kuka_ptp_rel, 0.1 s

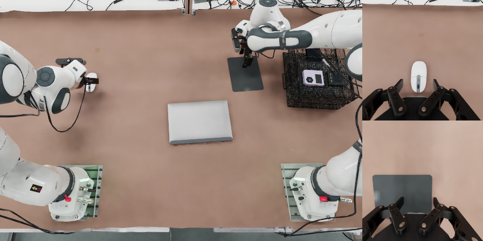R joints -4 49 30 -91 -25 130 -60, 631 -289 25, -9 4 -100, 99 5 -9, 88. L joints -17 21 21 -155 18 201 -21, 499 520 48, 44 0 -90, 0 -100 -1, 88. Camera -48 35 1022, 32 1 -95, -1 -100 -1

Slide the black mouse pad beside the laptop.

R: PTP_REL {A1 -0.10, A2 -0.04, A3 0.00, A4 -0.25, A5 -0.20, A6 0.36, A7 0.11}
